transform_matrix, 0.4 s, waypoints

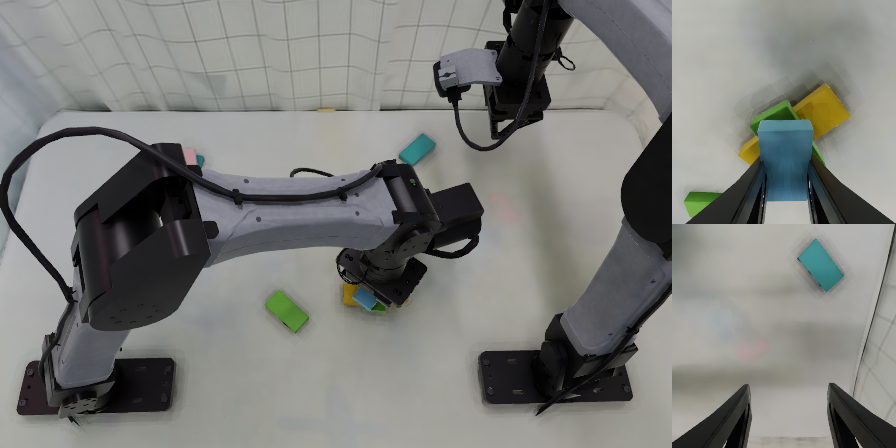R 333 -239 166, -1 1 -100, 100 -1 -1, 55. L 127 -68 47, -1 2 -100, -62 -78 -1, 30. Camera -89 2 716, 43 -2 -90, -2 -100 1
right matrix: 0.005 1.000 -0.006 0.333 1.000 -0.005 0.006 -0.239 0.006 -0.006 -1.000 0.166; gripper: 0.055
left matrix: 0.782 -0.623 -0.006 0.127 -0.623 -0.782 0.021 -0.068 -0.017 -0.013 -1.000 0.047; gripper: 0.030

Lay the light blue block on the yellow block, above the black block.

right matrix: 0.005 1.000 -0.002 0.333 1.000 -0.005 0.006 -0.239 0.006 -0.002 -1.000 0.167
left matrix: 0.641 -0.767 0.013 0.165 -0.767 -0.642 -0.026 -0.039 0.029 0.007 -1.000 0.094; gripper: 0.000
